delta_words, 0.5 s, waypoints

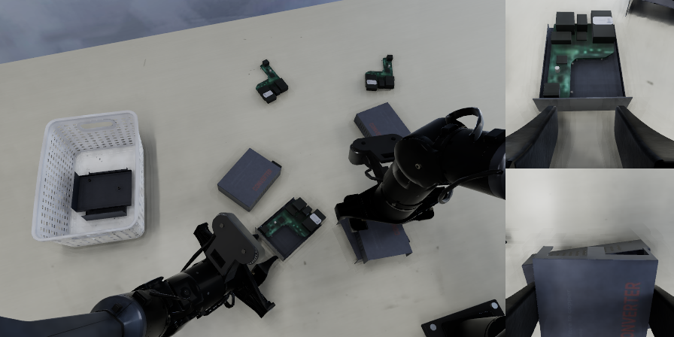R 203 572 208, 0 100 0, 99 0 16, 74. L 13 598 162, 62 61 50, 64 -3 -77, 40. Camera 620, 0 88 47, 100 0 0

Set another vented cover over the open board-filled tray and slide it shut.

R left 26 up 44 away 9 tipaway 5 cw 14 tipleft 4 close 12 L tipaway 0 close 1
